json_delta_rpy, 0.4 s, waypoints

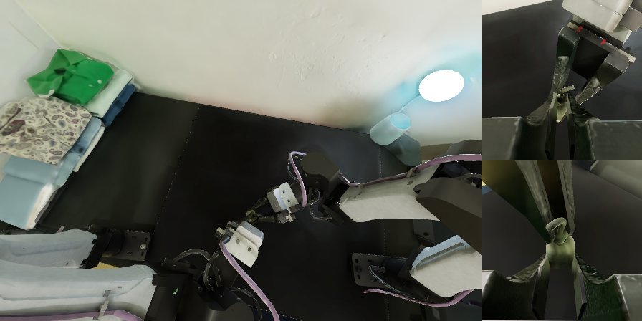R 103 -10 60, -47 87 -15, 86 49 12, 26. L 91 -10 121, 87 -45 -20, -46 -89 -1, 11. Camera 48 1 571, 38 6 -92, 9 -100 -3

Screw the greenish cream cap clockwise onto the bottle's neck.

{"right": {"position": {"x": 0.1, "y": 1.1, "z": 3.1}, "rotation": {"roll": 0.9, "pitch": -1.2, "yaw": 0.1}, "grip": 0.00}, "left": {"position": {"x": 0.6, "y": 1.5, "z": -2.0}, "rotation": {"roll": 0.5, "pitch": -0.1, "yaw": -0.9}, "grip": 0.00}}
